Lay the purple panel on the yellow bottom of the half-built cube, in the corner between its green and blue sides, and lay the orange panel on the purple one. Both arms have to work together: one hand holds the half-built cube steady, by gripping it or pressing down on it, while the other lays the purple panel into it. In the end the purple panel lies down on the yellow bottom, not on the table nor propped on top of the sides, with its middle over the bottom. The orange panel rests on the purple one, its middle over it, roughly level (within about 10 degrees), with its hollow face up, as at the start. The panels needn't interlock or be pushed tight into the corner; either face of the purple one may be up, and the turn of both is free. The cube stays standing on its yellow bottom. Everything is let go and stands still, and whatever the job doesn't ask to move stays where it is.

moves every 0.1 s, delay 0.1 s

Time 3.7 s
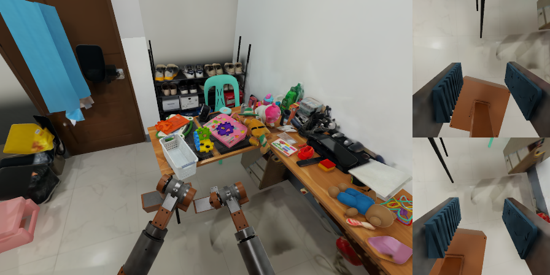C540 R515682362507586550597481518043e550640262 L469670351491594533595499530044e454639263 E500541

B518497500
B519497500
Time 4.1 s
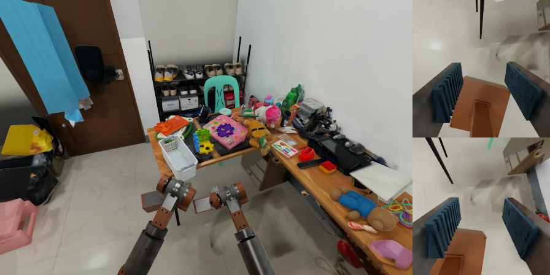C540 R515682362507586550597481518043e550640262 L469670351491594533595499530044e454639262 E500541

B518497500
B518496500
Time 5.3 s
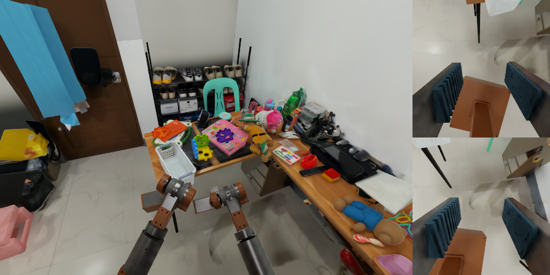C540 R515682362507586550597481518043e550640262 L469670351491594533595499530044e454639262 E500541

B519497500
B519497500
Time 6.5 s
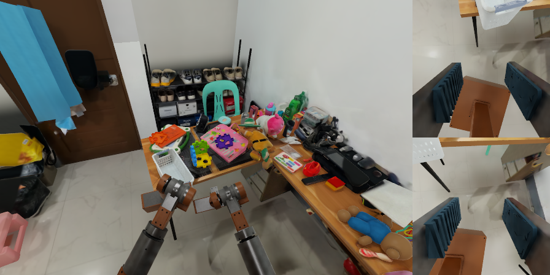C540 R515682362507586550597481518043e550640262 L469670351491594533595499530044e454639262 E500541

B519496499
B519496500
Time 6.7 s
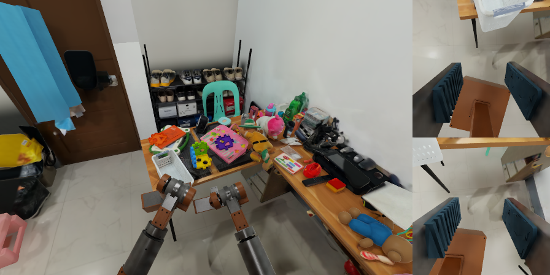C540 R515682362507586550597481518043e550640262 L469670351491594533595499530044e454639262 E500541

B518496500
B518497500
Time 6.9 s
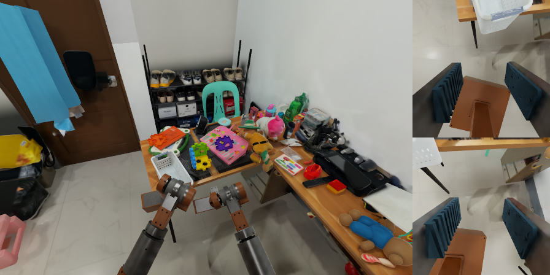C540 R515682362507586550597481518043e550640262 L469670351491594533595499530044e454639262 E500541

B518497500
B518497500
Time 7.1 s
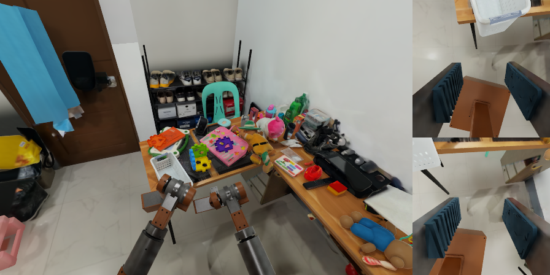C540 R515682362507586550597481518043e550640262 L469670351491594533595499530044e454639262 E500541

B519497500
B519496500
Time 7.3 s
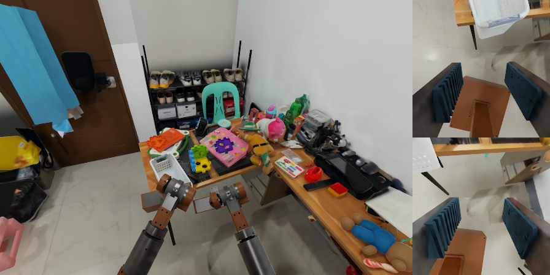C540 R515682362507586550597481518043e550640262 L469670351491594533595499530044e454639262 E500541

B519496500
B518496500
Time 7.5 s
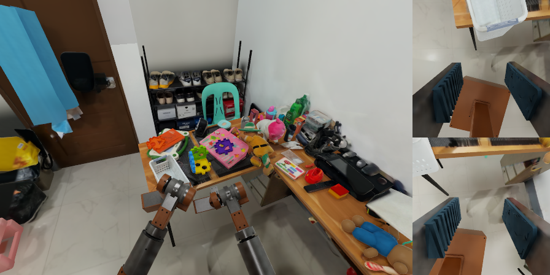C540 R515682362507586550597481518043e550640262 L469670351491594533595499530044e454639262 E500541

B518497500
B518497500
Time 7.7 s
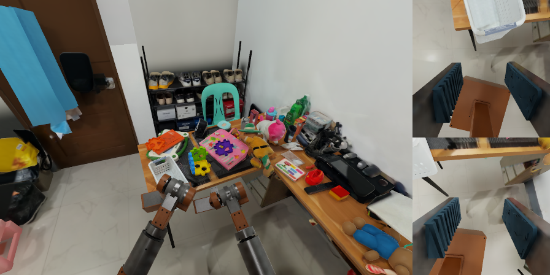C540 R515682362507586550597481518043e550640262 L469670351491594533595499530044e454639262 E500541

B518497500
B519497500
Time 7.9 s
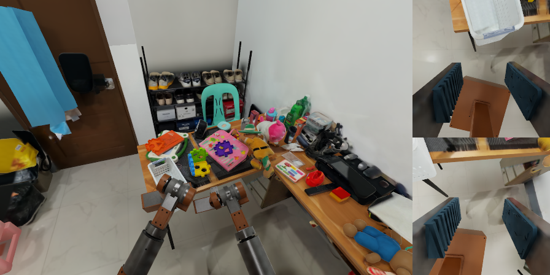C540 R515682362507586550597481518043e550640262 L469670351491594533595499530044e454639262 E500541

B519496500
B519496500
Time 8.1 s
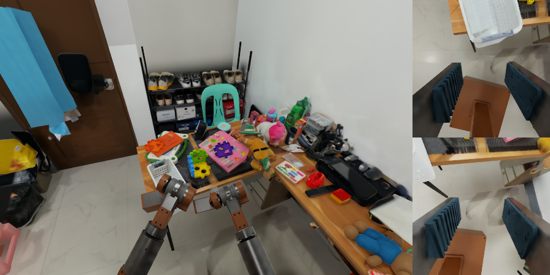C540 R515682362507586550597481518043e550640262 L469670351491594533595499530044e454639262 E500541

B518496500
B518497500
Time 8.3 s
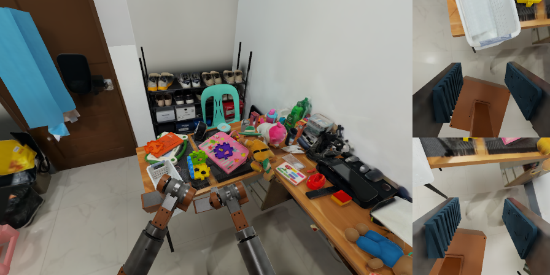C540 R515682362507586550597481518043e550640262 L469670351491594533595499530044e454639262 E500541

B518497500
B518497500
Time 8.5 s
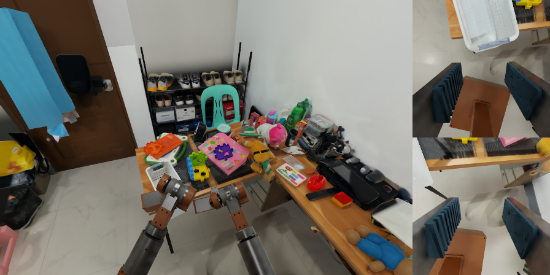C540 R515682362507586550597481518043e550640262 L469670351491594533595499530044e454639262 E500541

B519497500
B519497500
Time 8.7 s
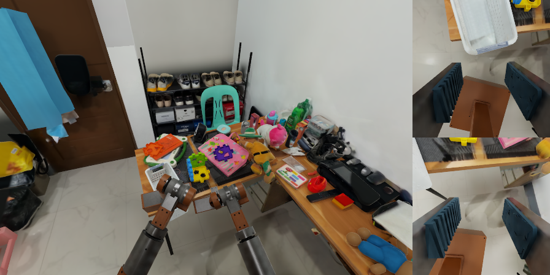C540 R515682362507586550597481518043e550640262 L469670351491594533595499530044e454639262 E500541

B519496500
B518496500
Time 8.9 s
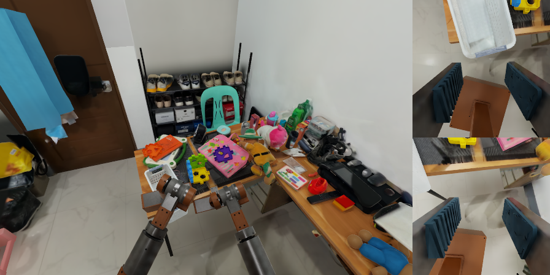C540 R515682362507586550597481518043e550640262 L469670351491594533595499530044e454639262 E500541

B518496500
B518497500
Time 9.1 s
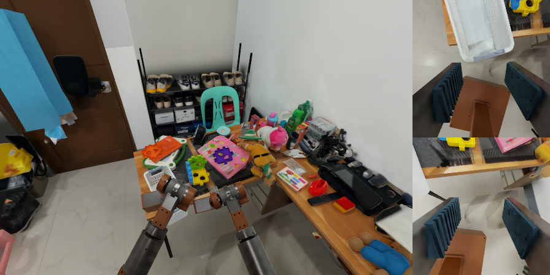C540 R515682362507586550597481518043e550640262 L469670351491594533595499530044e454639262 E500541

B518497500
B519497499
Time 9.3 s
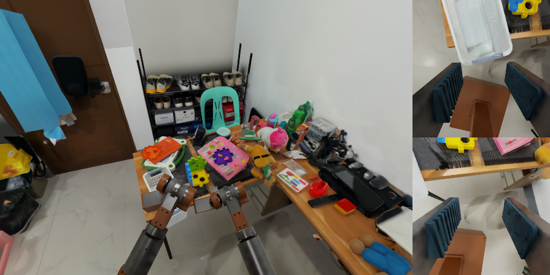C540 R515682362507586550597481518043e550640262 L469670351491594533595499530044e454639262 E500541

B519497500
B519496500
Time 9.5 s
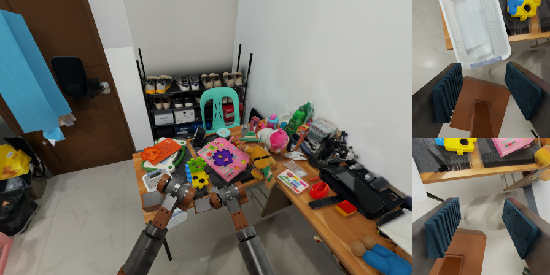C540 R515682362507586550597481518043e550640262 L469670351491594533595499530044e454639262 E500541

B518496500
B518496500
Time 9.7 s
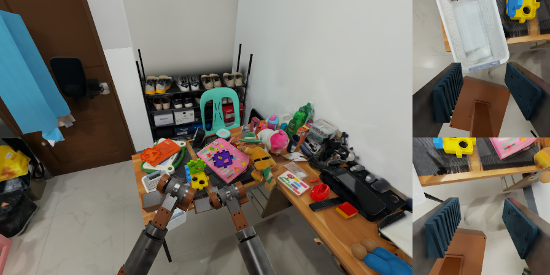C540 R515682362507586550597481518043e550640262 L469670351491594533595499530044e454639262 E500541

B518497500
B518497500
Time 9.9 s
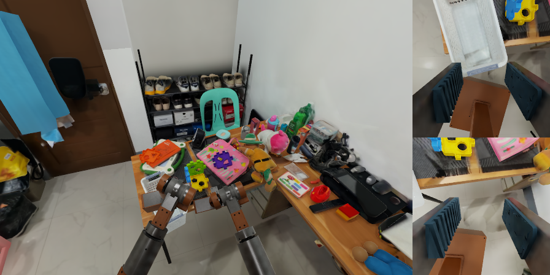C540 R515682362507586550597481518043e550640262 L469670351491594533595499530044e454639262 E500541

B519497500
B519497500
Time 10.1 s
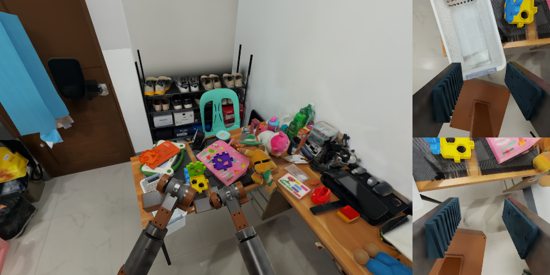C540 R515682362507586550597481518043e550640262 L469670351491594533595499530044e454639262 E500541

B519497500
B518496500
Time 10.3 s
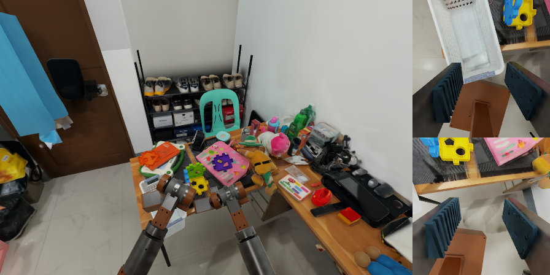C540 R515682362507586550597481518043e550640262 L469670351491594533595499530044e454639262 E500541

B518496500
B518496500
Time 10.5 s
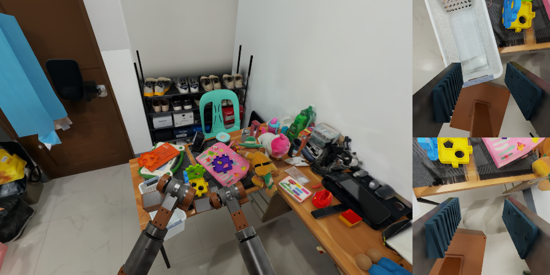C540 R515682362507586550597481518043e550640262 L469670351491594533595499530044e454639262 E500541

B518497500
B519497500
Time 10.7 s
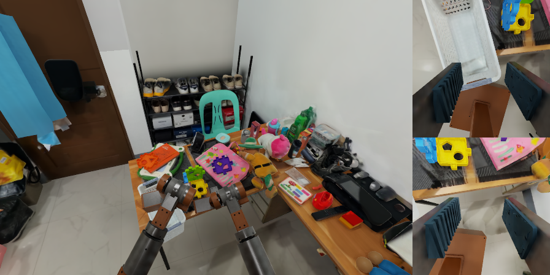C540 R515682362507586550597481518043e550640262 L469670351491594533595499530044e454639262 E500541

B519497500
B519497500
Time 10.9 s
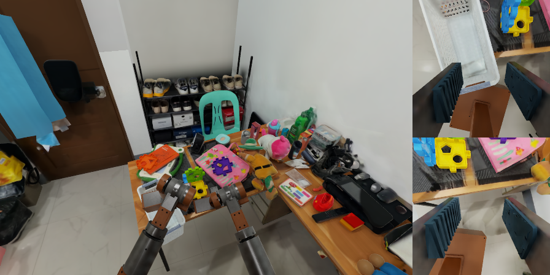C540 R515682362507586550597481518043e550640262 L469670351491594533595499530044e454639262 E500541

B518496500
B518496500
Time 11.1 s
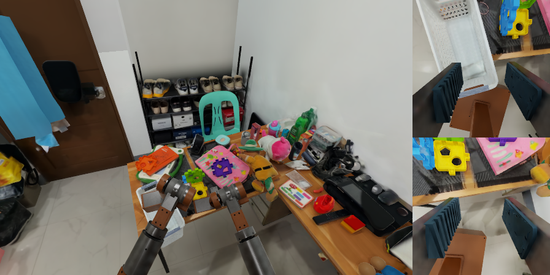C540 R515682362507586550597481518043e550640262 L469670351491594533595499530044e454639262 E500541

B518496500
B518497500
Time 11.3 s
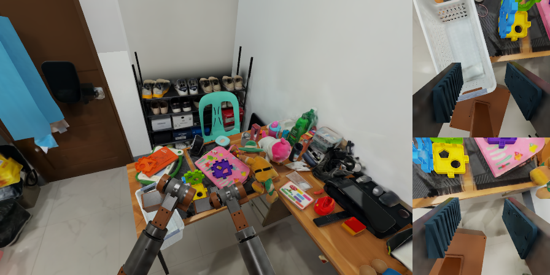C540 R515682362507586550597481518043e550640262 L469670351491594533595499530044e454639262 E500541

B519497500
B519497500
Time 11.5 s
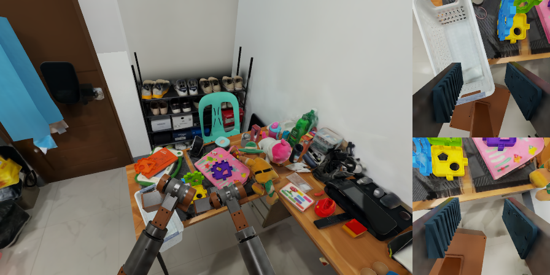C540 R515682362507586550597481518043e550640262 L469670351491594533595499530044e454639262 E500541

B519497500
B519497500
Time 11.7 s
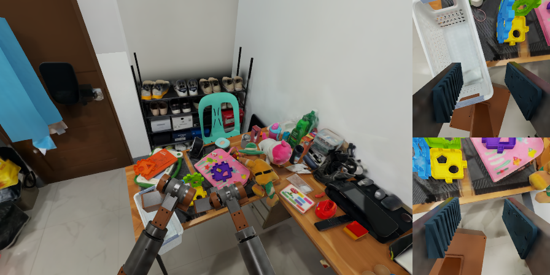C540 R515682362507586550597481518043e550640262 L469670351491594533595499530044e454639262 E500541

B518496500
B518496500
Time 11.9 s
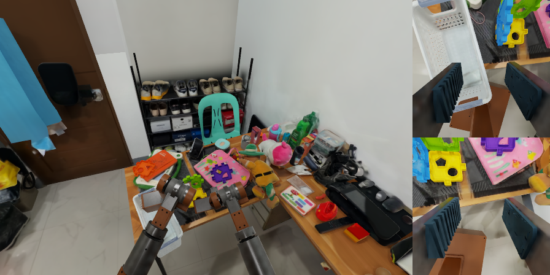C540 R515682362507586550597481518043e550640262 L469670351491594533595499530044e454639262 E500541

B518496500
B518497500
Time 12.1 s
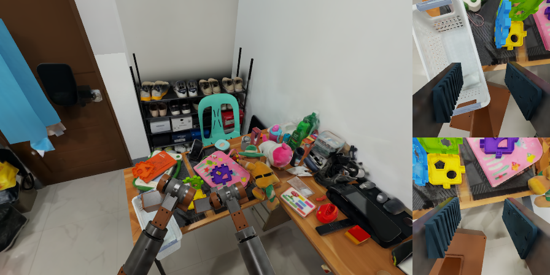C540 R515682362507586550597481518043e550640262 L469670351491594533595499530044e454639262 E500541

B518497500
B518497500
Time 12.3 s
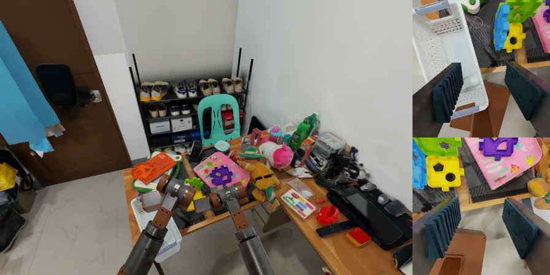C540 R515682362507586550597481518043e550640262 L469670351491594533595499530044e454639262 E500541

B519497500
B519497500
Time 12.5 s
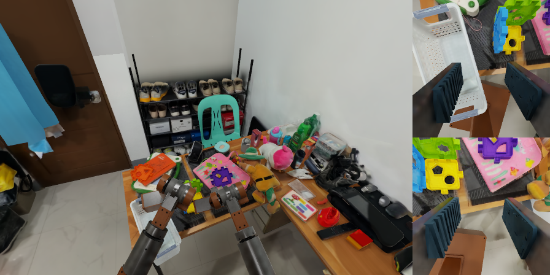C540 R515682362507586550597481518043e550640262 L469670351491594533595499530044e454639262 E500541

B519496500
B519496500
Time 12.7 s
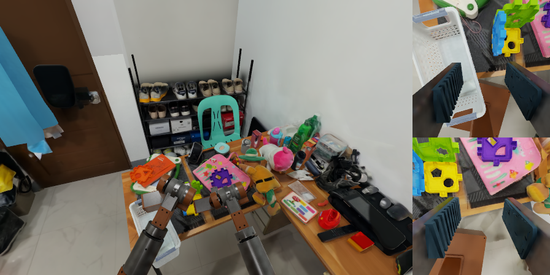C540 R515682362507586550597481518043e550640262 L469670351491594533595499530044e454639262 E500541

B518496500
B518497500
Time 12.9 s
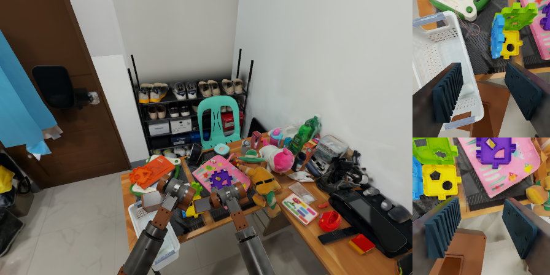C540 R515682362507586550597481518043e550640262 L469670351491594533595499530044e454639262 E500541

B518497500
B518497500
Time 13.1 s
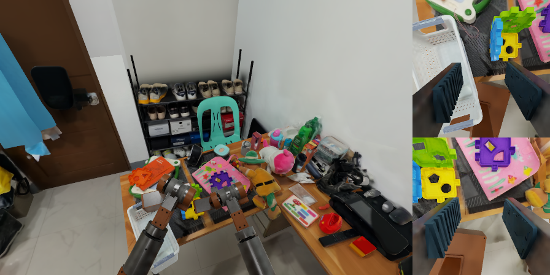C540 R515682362507586550597481518043e550640262 L469670351491594533595499530044e454639262 E500541

B519497500
B519496500
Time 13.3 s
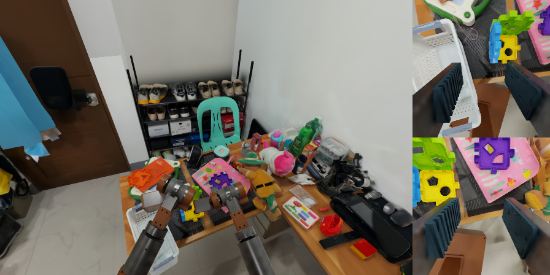C540 R515682362507586550597481518043e550640262 L469670351491594533595499530044e454639262 E500541

B519496500
B518496500
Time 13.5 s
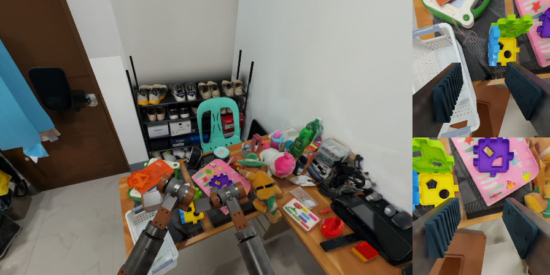C540 R515682362507586550597481518043e550640262 L469670351491594533595499530044e454639262 E500541

B518497500
B518497500
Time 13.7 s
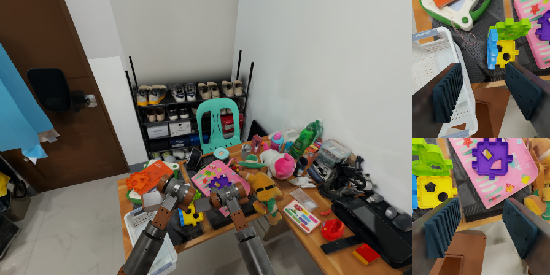C540 R515682362507586550597481518043e550640262 L469670351491594533595499530044e454639262 E500541

B518497500
B514497500
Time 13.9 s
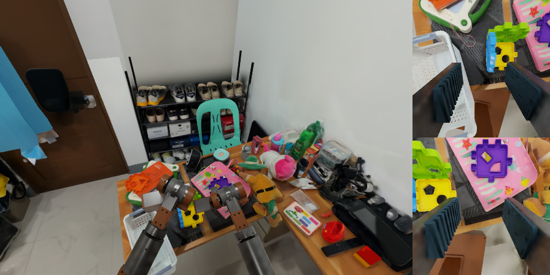C540 R515682362507586550597481518043e550640262 L469670351491594533595499530044e454639262 E500541

B509498500
hold
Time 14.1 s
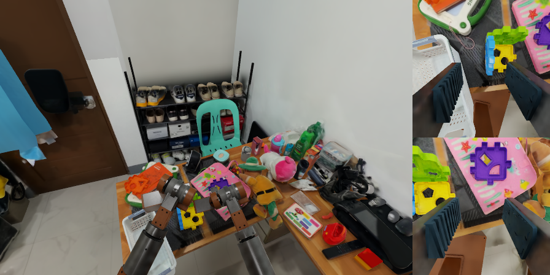C540 R515682362507586550597481518043e550640261 L469670351491594533595499530044e454639262 E500541

hold
hold
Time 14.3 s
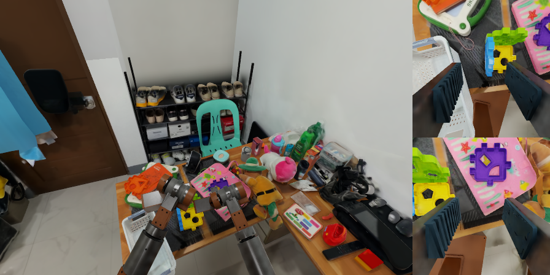C540 R515682362507586550596481519043e550640262 L469671351490594533595499530044e454639263 E500541

hold
R502506504 L501504502499500500500
R504513508499500499500 L502509505
R508523513497500498500 L503516509497500500500e487501516
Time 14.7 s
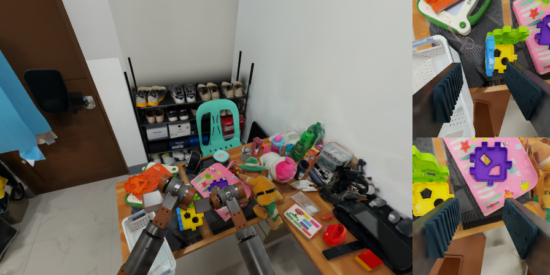C540 R516686364508587548596480519043e551639264 L470674352491595531595499530044e452639265 E500541

R512531519495501499500 L504521512495500499500e484499522
R513533521495501499500 L502523516495500499500
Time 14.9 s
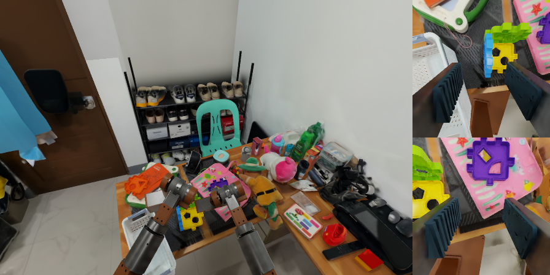C540 R518694368509589545596480520043e552638269 L470679355492596527596500530044e450639268 E500541

R513533522495501498500 L503525515495500499500
R512530520496501498500 L503522513495500499500
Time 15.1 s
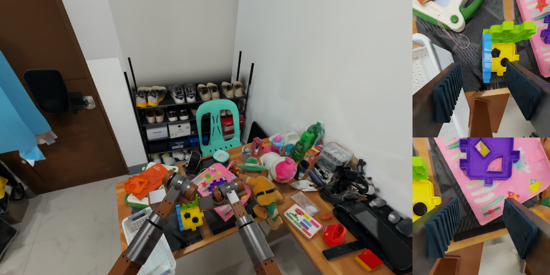C540 R520700372510590542596480520043e553637273 L471683358493597524596500529044e449638271 E500541

R511526519496501499500 L503518511496500499500e489495520
R508519513497501499500 L502512508e487498516
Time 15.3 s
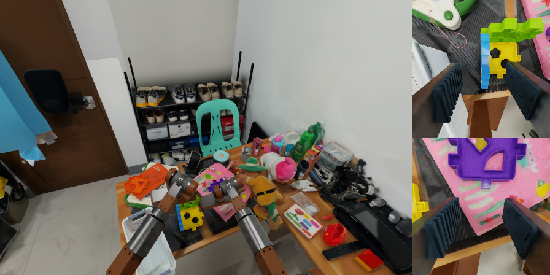C540 R523706376512591539596479520043e555635280 L472688360494598521596500530044e447637275 E500541

R506512509 L499508506499500501500
R503505505 L500504503
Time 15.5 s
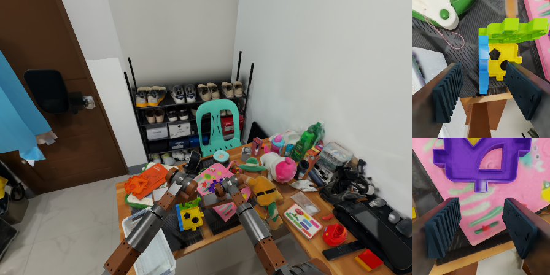C540 R524708378512591539596479519043e555634282 L472689361493598520596501529044e446637277 E500541

hold
hold
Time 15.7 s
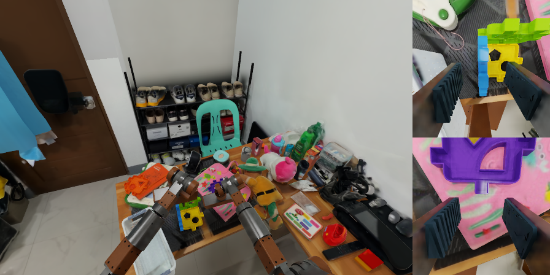C540 R523709378512591539596479520043e555634282 L472689361493598520596501529044e446637277 E500541

hold
R501505504499501501500 L500507503
R502509508 L500515505499500499500
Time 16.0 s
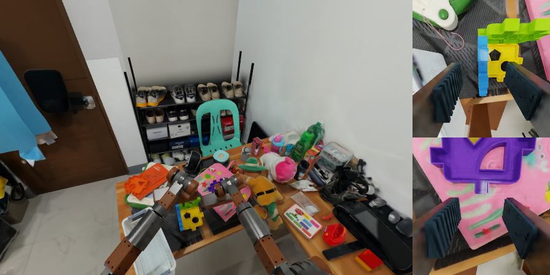C540 R524710379512592538596480519043e555633284 L472692362494598520596500529044e445637278 E500541

R503511507 L499519505
R502513505 L498521506
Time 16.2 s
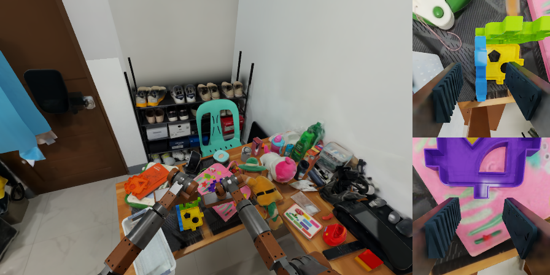C540 R524713381512592538596480519043e556632286 L472696363494598520596500529044e445636278 E500541

R501509506 L499519504e489501505
R500504508 L499517503e489501505
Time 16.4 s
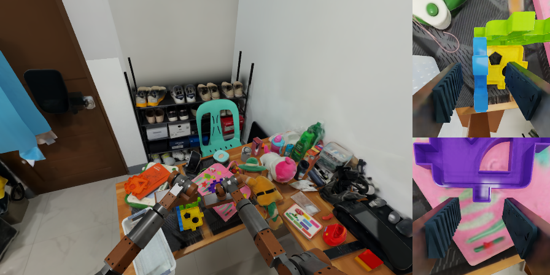C540 R524715382512592538596480519043e556631288 L472700364494598519596500530044e443637280 E500541

R501501505500500500493 L497508502500500500493
R500500501500500500493 L499501500500499500493
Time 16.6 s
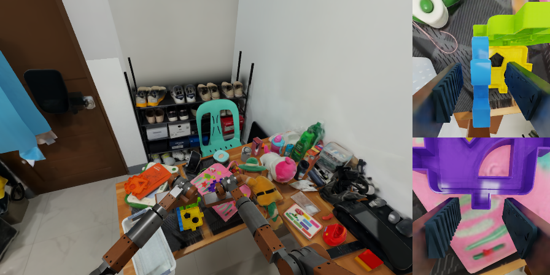C540 R524715383512592538596480519039e556630289 L472702364494598519596500529040e442637280 E500541

R500500500500500500486 L500500500500500500486
R500499501500500500486 L500499500500500500486
